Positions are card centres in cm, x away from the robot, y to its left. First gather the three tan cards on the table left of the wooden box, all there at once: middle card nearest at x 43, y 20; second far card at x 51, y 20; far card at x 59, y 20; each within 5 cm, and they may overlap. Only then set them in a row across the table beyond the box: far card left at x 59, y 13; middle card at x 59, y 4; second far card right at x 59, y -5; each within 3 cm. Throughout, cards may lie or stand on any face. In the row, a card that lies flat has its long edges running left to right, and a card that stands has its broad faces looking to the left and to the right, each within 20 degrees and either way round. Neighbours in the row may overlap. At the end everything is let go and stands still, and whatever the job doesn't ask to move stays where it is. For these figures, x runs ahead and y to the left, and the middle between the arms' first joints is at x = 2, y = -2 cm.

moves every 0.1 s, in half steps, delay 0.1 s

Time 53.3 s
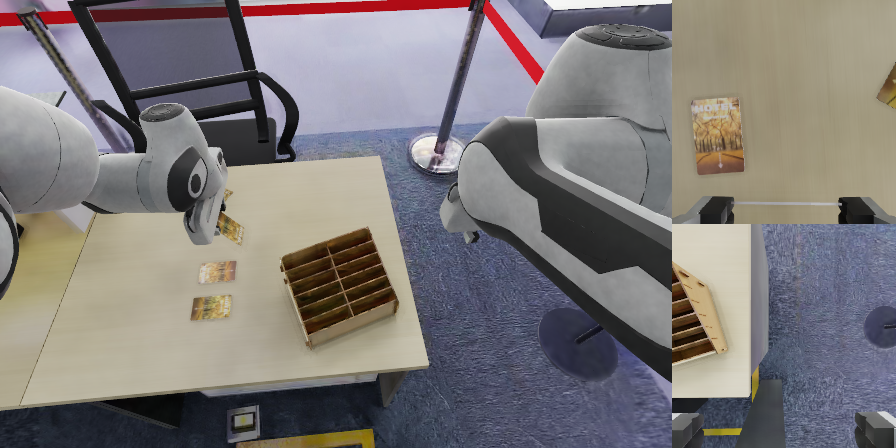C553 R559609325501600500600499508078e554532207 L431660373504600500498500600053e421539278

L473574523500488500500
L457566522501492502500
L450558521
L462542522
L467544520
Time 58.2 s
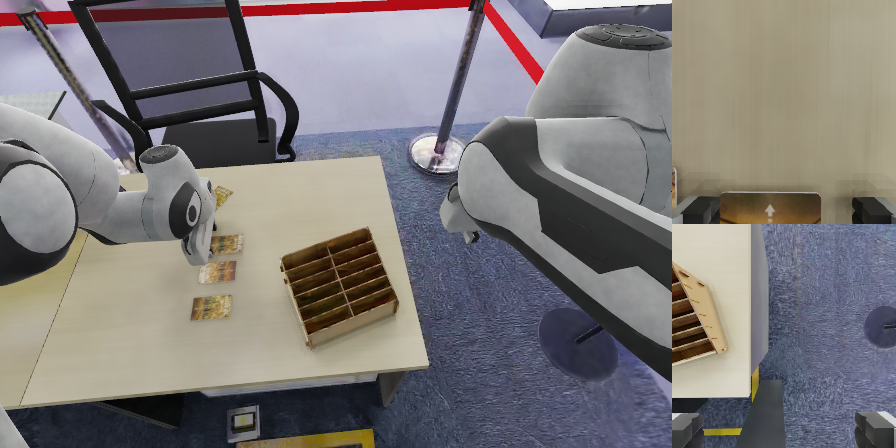C553 R559609325501600500600499508078e554532207 L419682375503600499492501600068e417550290

L541404470501500502500
L554392459499500503500
L559390452499500503500
L552404456499500503500
L543422460
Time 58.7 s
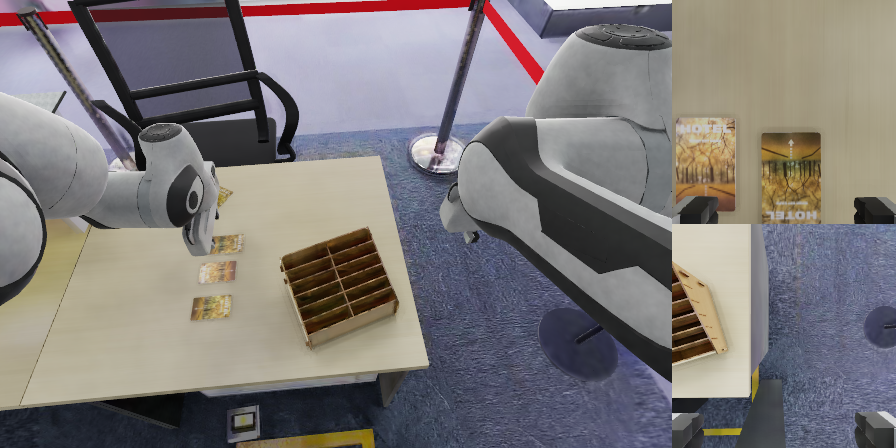C553 R559609325501600500600499508078e554532207 L426665371501600500493500600069e422541280

L524452471
L513478481
L506496489
L505504496
L505504497
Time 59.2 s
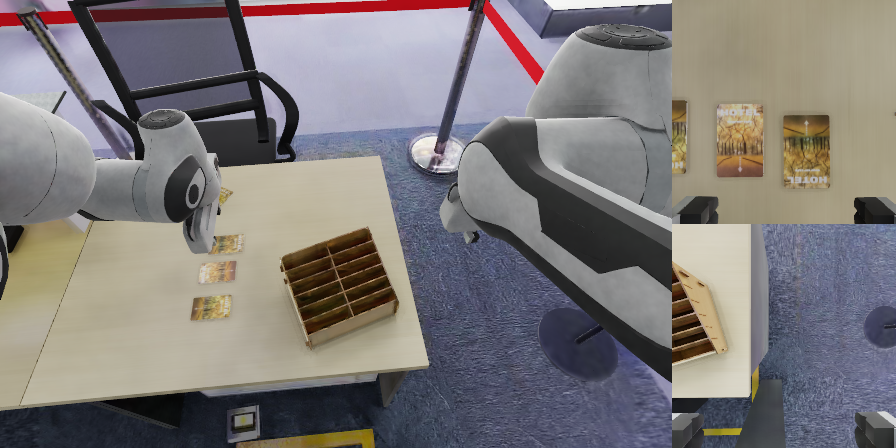C553 R559609325501600500600499508078e554532207 L430657367499600500493500600069e425535272

L505502502
L505500502
L505500502
L504500503
hold
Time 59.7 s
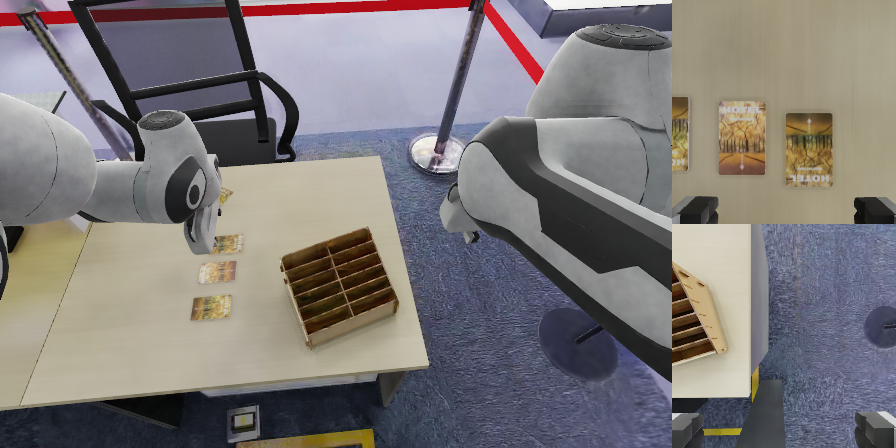C553 R559609325501600500600499508078e554532207 L430657366500600500492500600069e425535272

hold
hold
hold
hold
hold
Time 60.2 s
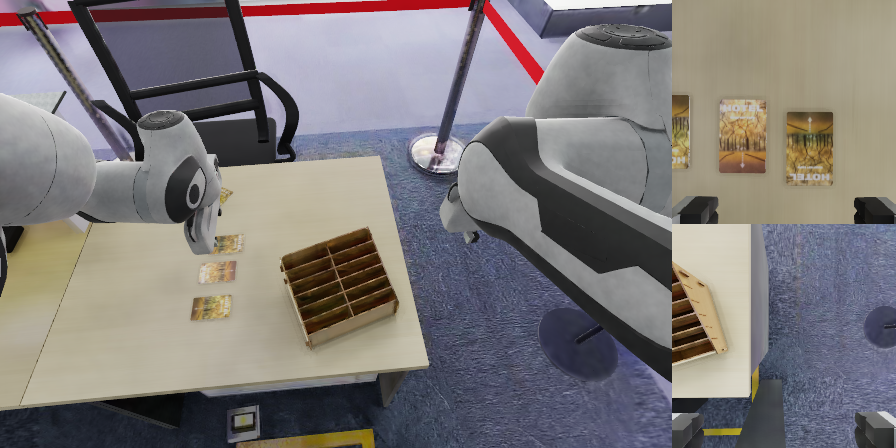C553 R559609325501600500600499508078e554532207 L430657366500600500492500600069e424535272

hold
hold
hold
L497528517
L492554530
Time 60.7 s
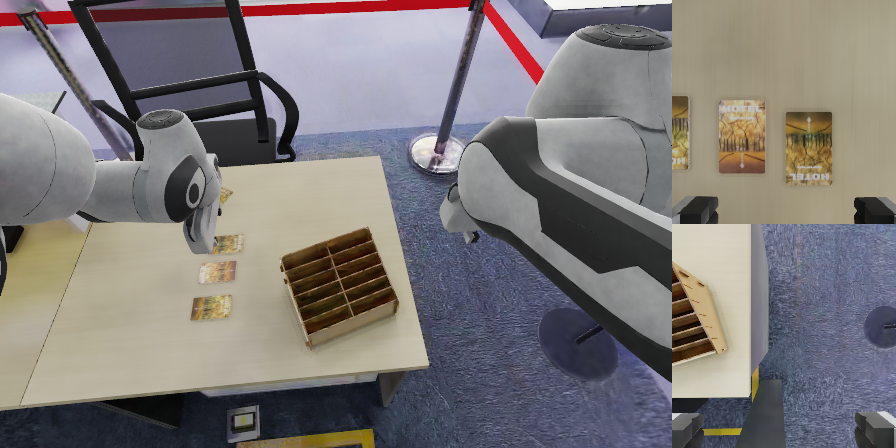C553 R559609325501600500600499508078e554532207 L430657367501600500493500600069e424536273

L491558533499498503500
L488576541
L485584544
L488572541504500505500
L491572533504500505500
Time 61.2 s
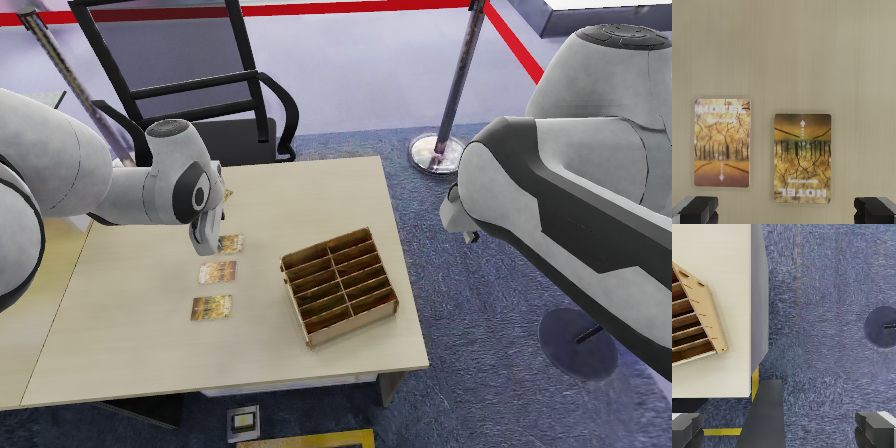C553 R559609325501600500600499508078e554532207 L429668371502600497491503600069e423542281

L495564527506502504500
L497552521507502506500
L497546517507502506500
L496542515505502506500
L497536512505502506500
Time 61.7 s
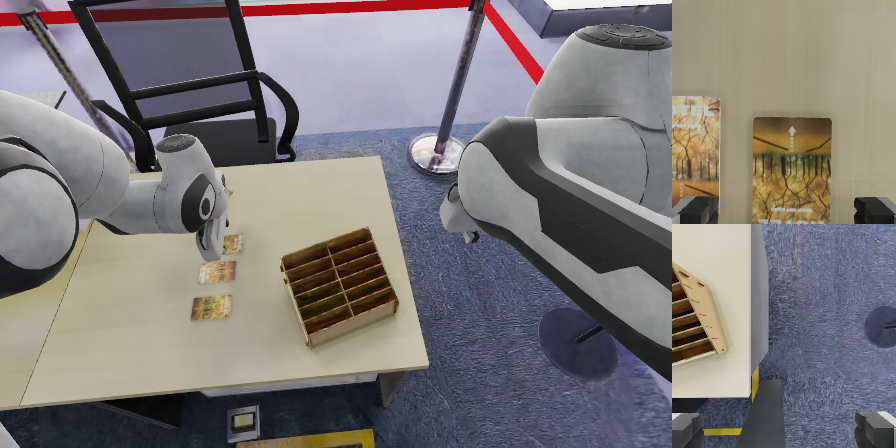C553 R559609325501600500600499508078e554532207 L429676373503600497491503600069e422547288

L497534512506502508500
L497530512508502507500
L498528510508502507500
L498528510505502506500
L498524510505502506500
